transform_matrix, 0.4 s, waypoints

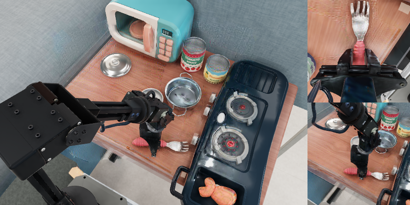R 232 -45 18, -1 1 -100, -89 -45 0, 22. Camera 22 -170 610, 44 27 -86, 53 -85 0
matrix: 0.449 -0.893 -0.009 0.232 -0.893 -0.449 0.011 -0.045 -0.014 0.003 -1.000 0.018; gripper: 0.022

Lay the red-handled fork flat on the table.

matrix: 0.442 -0.897 0.010 0.233 -0.897 -0.442 0.001 -0.048 0.004 -0.010 -1.000 0.040; gripper: 0.000
